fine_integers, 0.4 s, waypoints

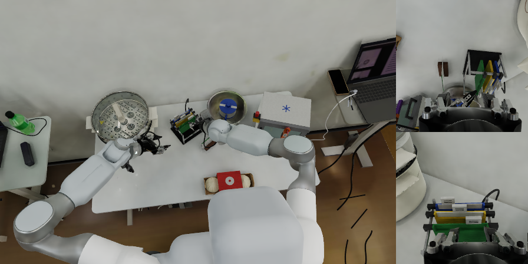R 695 36 136, 61 36 -71, 49 -87 -1, 43. L 544 181 247, 41 -56 -72, 81 59 0, 60. Camera 14 57 1409, 43 -3 -90, -11 -99 -2
69544,3568,13635,-26385,-6904,-10853,4329,54372,18128,24688,11026,21563,-4392,6018

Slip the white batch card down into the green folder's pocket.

62385,-3361,19477,-24983,-7578,-12002,4348,56434,5792,17643,11652,22372,-3961,5224
